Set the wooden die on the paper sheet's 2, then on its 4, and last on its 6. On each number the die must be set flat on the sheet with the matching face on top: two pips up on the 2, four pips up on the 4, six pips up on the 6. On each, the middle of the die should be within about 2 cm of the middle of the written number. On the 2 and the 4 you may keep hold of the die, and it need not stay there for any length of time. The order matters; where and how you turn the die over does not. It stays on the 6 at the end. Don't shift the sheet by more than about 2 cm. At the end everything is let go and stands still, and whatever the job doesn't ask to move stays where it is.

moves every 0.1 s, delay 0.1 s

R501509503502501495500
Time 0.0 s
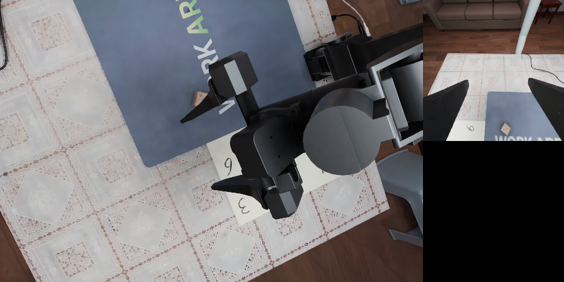C604 R522619233430564468458500591087

R502517505504501491500
R504528508506502486500
R505534511508503483500
R506540513509503480495
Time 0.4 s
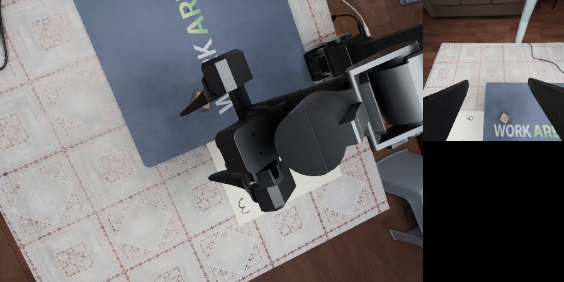C604 R523628236439575473460500591087

R506541514509503479495
R505543514509503479500
R506542513508504480500
R506541513508504480500
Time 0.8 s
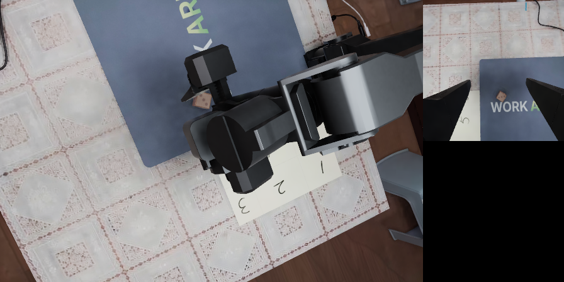C604 R526644241463592485464500593081

R506541513508504479500
R505536512507503481500
R505532510506502483500
R504523507504502487495
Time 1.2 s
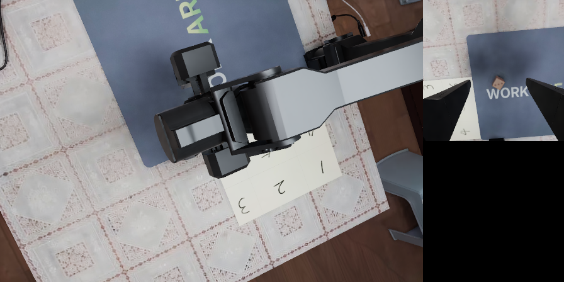C604 R529660246489599496468500595081

R503519506504502489495
R501509503502501495500
R500503502
hold
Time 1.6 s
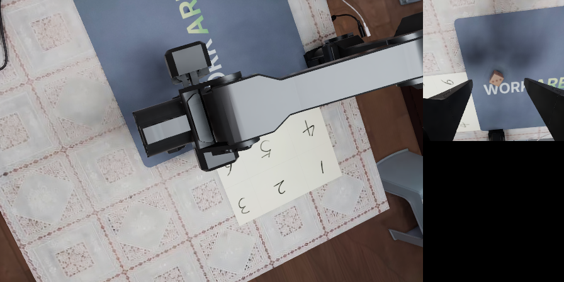C604 R530666248502600501470500595075

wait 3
R503503500504492497500
R505508500509484494500
R509513499513476491495
R510516499515472490495
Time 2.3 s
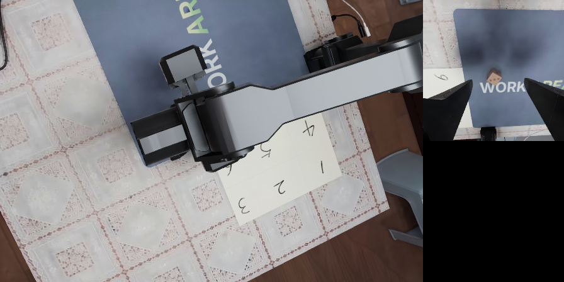C604 R531668248506599509456495590074

R511517499515469489493
R511517499515469488500
R511516499515470487495
R509515500515470487500
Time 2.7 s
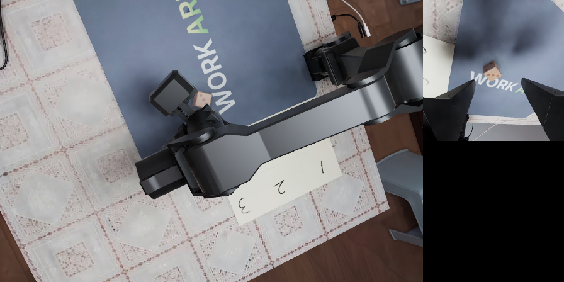C604 R535675247512594532422489562066

R507512501513473487500
R505509502512476488500
R503505502510483491500
R501504501507486493500
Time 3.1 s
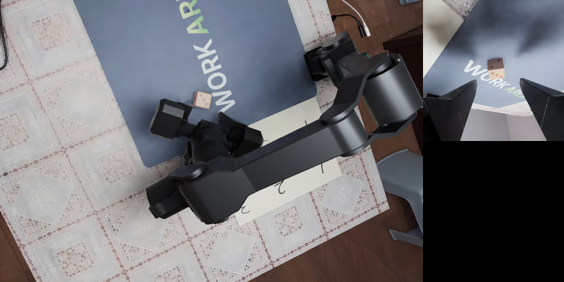C604 R538679247512585552404496529062

R500502501504493496500
R500501501501498498500
hold
hold
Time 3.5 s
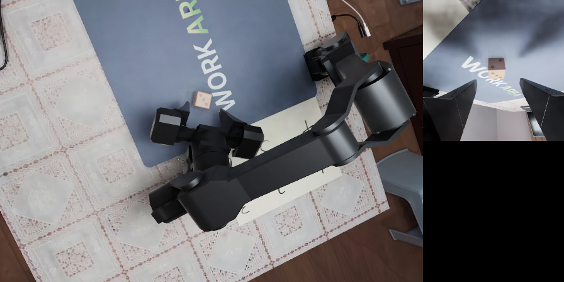C604 R538680248512582557402500520062

hold
hold
R501509503502499500500
R502517505504499500500
R502519506504499499495
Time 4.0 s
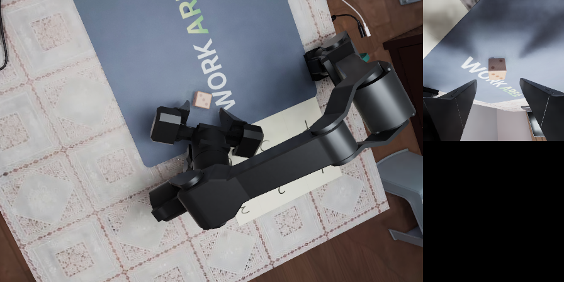C604 R539682248511581558402500519062

R502515505503500499495
R501511504501500499491
R501509503500500500491
R500505501500500500491
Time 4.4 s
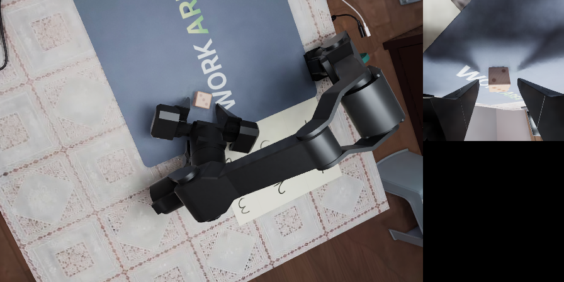C604 R539688250512579560402500519049

R500502501501500500491
R500500500500500500491
R500500500500500500491
R500500500500500500491
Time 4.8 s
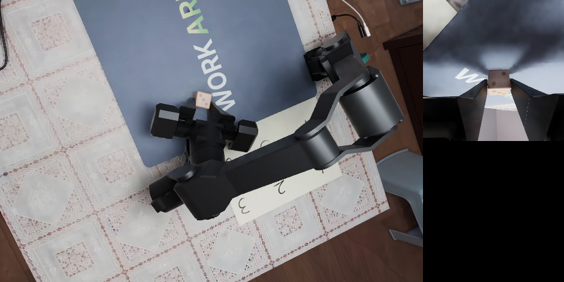C604 R539688250512579560402500519033

R500500500500500500491
R501500501500500500491
R500500500500500500495
R500500500500500500495
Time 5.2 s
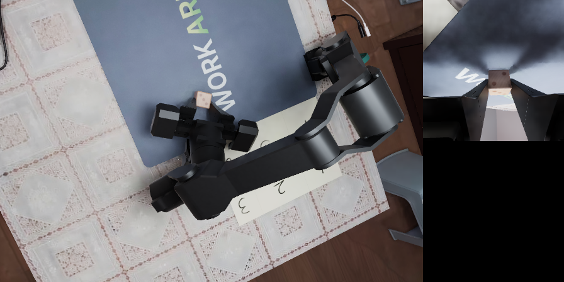C604 R539688250512579560402500519027

R502494496498500504495
R506488494497500508505
R511486488492502515500
R515486484488503521500
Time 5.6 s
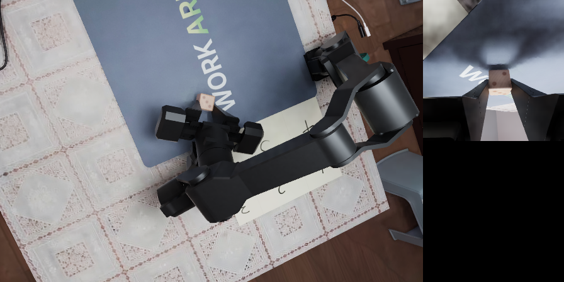C604 R541685249506582558402493520027

R519487479484502523500
R522489476482500523500
R525492473481498520500
R526494472480496518500
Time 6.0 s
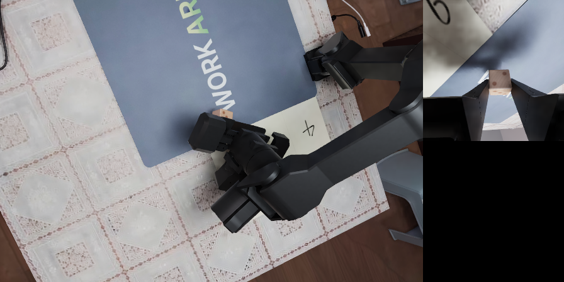C604 R549680240480590539409468525027

R527496471478496516500
R528498470477495514500
R529500469476495510500
R529501469475495508500
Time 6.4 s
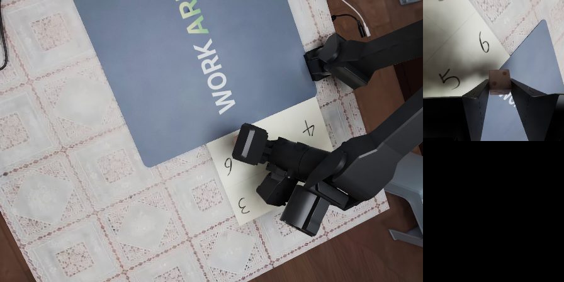C604 R560679228459591509415458531027

R528502470473495506500
R529503470473496504500
R528505471473497501500
R527506472472498499500
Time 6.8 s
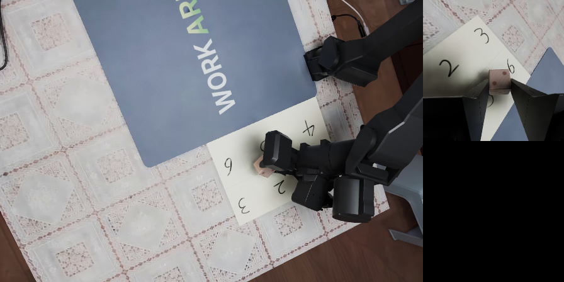C604 R571680216452584474416464540027

R523506476472499497500
R522507478473500495500
R515506483477501495500
R512505487481501495500
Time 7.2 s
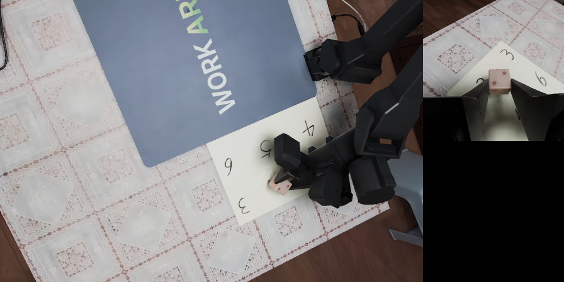C604 R580683207456571445414485549027

R507505493487502496500
R505505496490501497500
R502502498495501498500
hold
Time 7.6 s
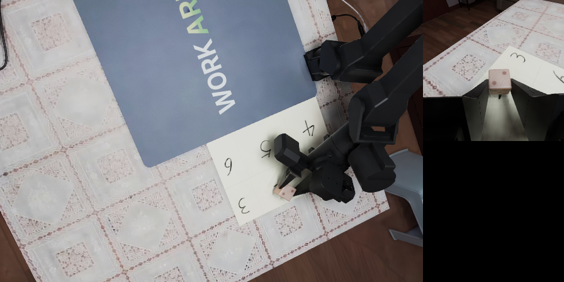C604 R583685204458562434415498553027

hold
hold
hold
R501503500
R503506500
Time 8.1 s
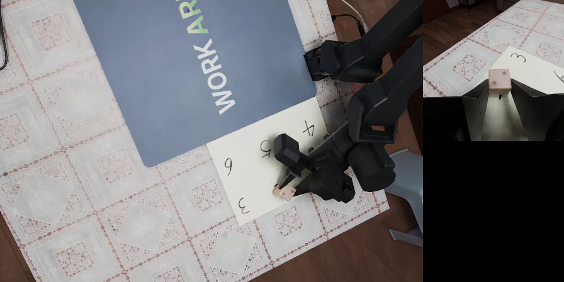C604 R583685204458562434415499553027

R502507501
R501506501500500499500
R500504501
R500503500
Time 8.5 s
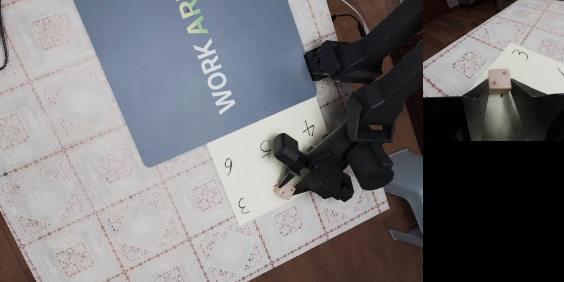C604 R584687204458562433415499553027

R500502500500500500516
R500501500500500500516
R500500500500500500511
hold
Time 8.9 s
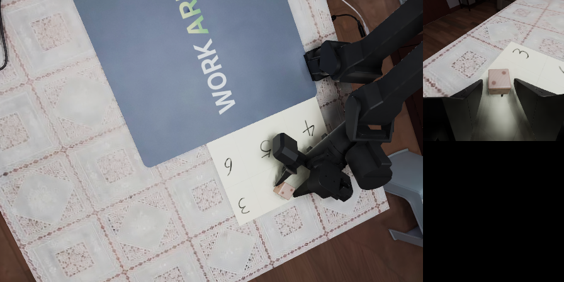C604 R584687204458562433415500553044

hold
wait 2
R500498501504500500513
R500496502508499499513
R501494501514498497514
